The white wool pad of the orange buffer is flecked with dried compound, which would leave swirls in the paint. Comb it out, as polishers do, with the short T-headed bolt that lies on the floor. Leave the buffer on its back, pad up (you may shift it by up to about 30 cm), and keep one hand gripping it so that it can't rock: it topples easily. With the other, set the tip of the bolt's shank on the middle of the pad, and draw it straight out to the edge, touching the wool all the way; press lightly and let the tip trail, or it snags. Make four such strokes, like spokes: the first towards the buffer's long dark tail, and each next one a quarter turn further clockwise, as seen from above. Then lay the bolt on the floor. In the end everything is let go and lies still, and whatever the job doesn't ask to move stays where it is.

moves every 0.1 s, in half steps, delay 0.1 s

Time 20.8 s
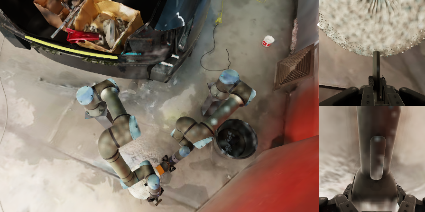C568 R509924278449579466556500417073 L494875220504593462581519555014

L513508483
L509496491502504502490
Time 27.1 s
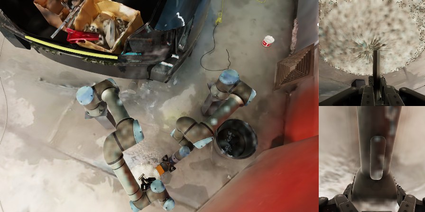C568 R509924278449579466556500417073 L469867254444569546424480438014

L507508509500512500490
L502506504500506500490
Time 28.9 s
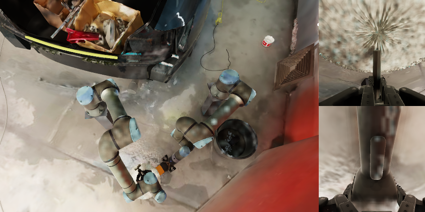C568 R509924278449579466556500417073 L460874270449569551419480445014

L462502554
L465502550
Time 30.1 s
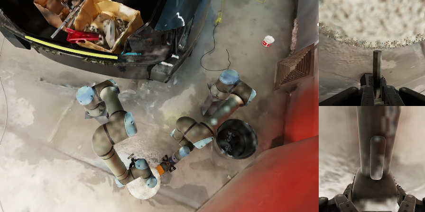C568 R509924278449579466556500417073 L447876289449569551419480445014

L495478514
L497484508
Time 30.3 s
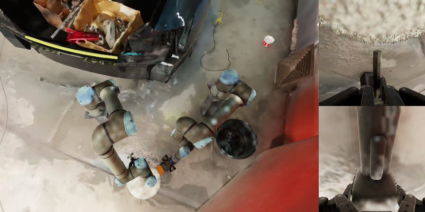C568 R509924278449579466556500417073 L446875291449569551419480445014

L500492504
hold
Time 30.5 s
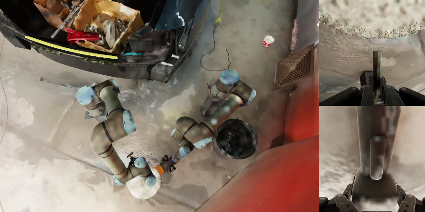C568 R509924278449579466556500417073 L446873292449569551419480445014

hold
L490502501496500498490
L478502503492500493490
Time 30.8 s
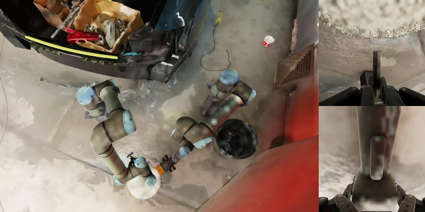C568 R509924278449579466556500417073 L446873292449569551419480445014

L446508504483500481490
L424510505478502472490
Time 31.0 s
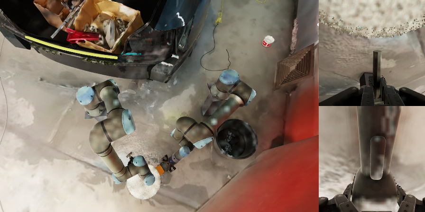C568 R509924278449579466556500417073 L443874292451572548418481445014

L393530507466502462490
L379544508461502455490
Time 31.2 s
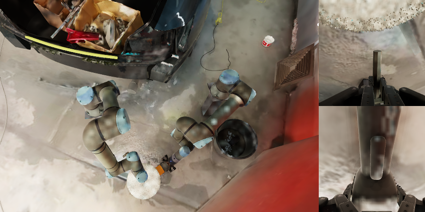C568 R509924278449579466556500417073 L435875292459581542416485447014

L385580508461502455490
L403604508467502460490
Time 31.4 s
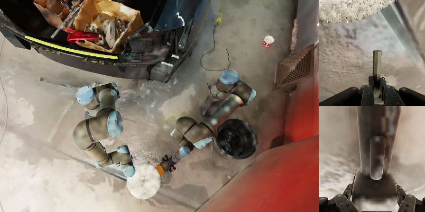C568 R509924278449579466556500417073 L424880293471590531414490449014

L441636506476500472490
L463646508483500479490
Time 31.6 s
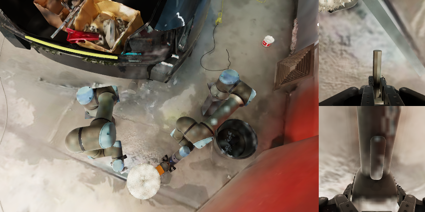C568 R509924278449579466556500417073 L417890293483596522413495451014

L490654503489500487490
L494652504491502487490
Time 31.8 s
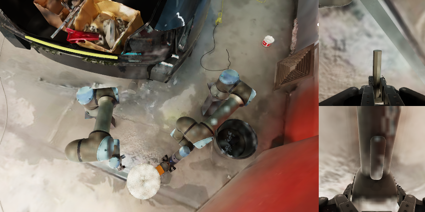C568 R509924278449579466556500417073 L414903293488598517413498451014

L500634504494500494490
L500616504
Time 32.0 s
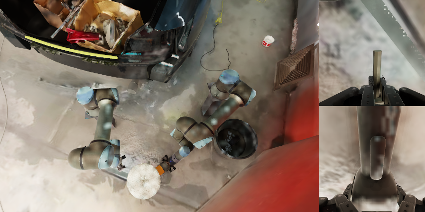C568 R509924278449579466556500417073 L414917293492599514413499451014

L500578502
L500556504
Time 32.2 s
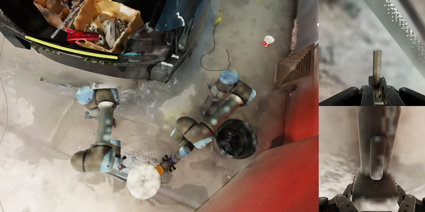C568 R509924278449579466556500417073 L414926293492599513413500451014

L500528504
L500520502
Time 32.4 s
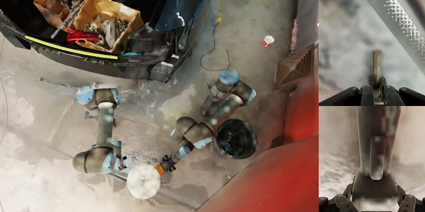C568 R509924278449579466556500417073 L414930293492599513413500451014

L500508502
L500506502
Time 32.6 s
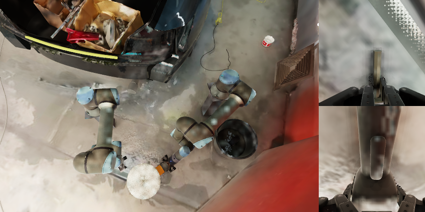C568 R509924278449579466556500417073 L414932293492599513413500451014

L500502504
L500502504
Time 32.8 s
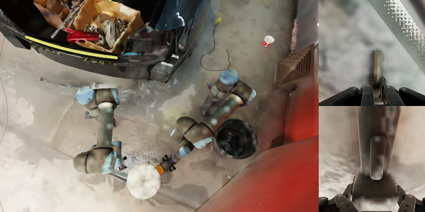C568 R509924278449579466556500417073 L414932293492599513413500451014

L500502504
L500502504
L500502504
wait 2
R500498502500500500516 L500496502500500498540
R502494502500500500516 L500494500500500498540
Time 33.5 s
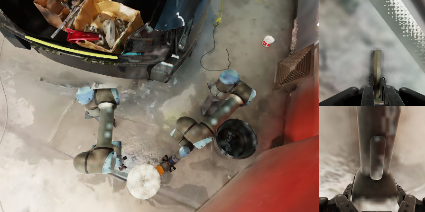C568 R509924278449579466556500417073 L414932294492599513413500451014

R510482507500500500516 L502478498500500500540
R515470509498500500511 L503466490498500500540
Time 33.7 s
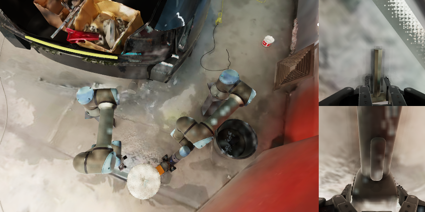C568 R510924278449579466556500417082 L414932294493599514413501451032

R533440520 L505428486498500500540
R546420531 L507402482498500500537
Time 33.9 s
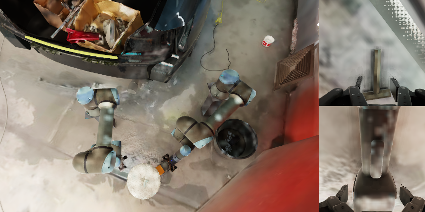C568 R512921279449579465556500417088 L414928294493599514413500451057

R556402538 L507380478500500500524
R556404538 L509382481500500500512
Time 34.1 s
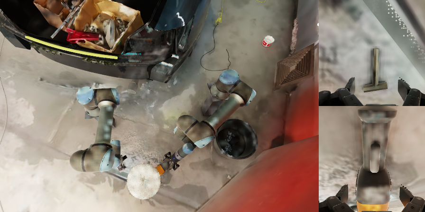C568 R517914283450579465557500417088 L415919293493599513413500451082

R542424527 L507410482
R529448518 L507436488
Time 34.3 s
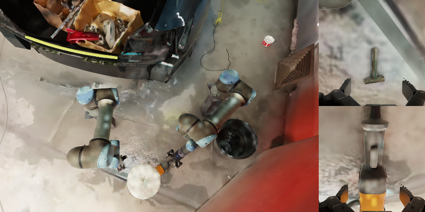C568 R522906286450579465557500417088 L415909291493599514413500451087

R512476507 L503472492
R504488502 L500486496
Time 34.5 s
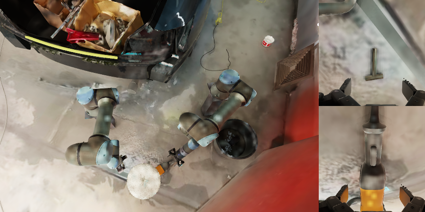C568 R524902288450579465557500417088 L416904290493599514413500451087

R498496498 L500498496
R498496498
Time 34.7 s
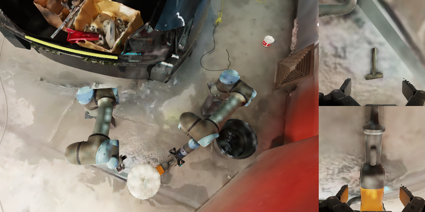C568 R525901288449579465557500417088 L416903290493599514413500451087

R498496498
R498496498
R498496498
hold
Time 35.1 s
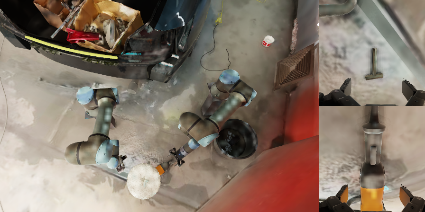C568 R524901288449579465556500417088 L416903290493599514413500451087

hold
hold
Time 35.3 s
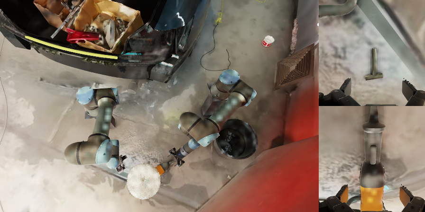C568 R524901288449579465556500417088 L416903290493599513413500451087

hold
hold
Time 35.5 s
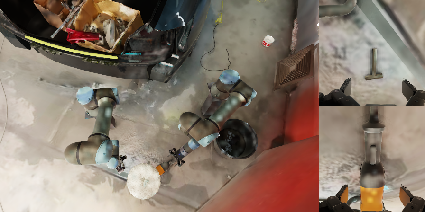C568 R524901288449579465556500417088 L416903290493599513413500451087

hold
hold
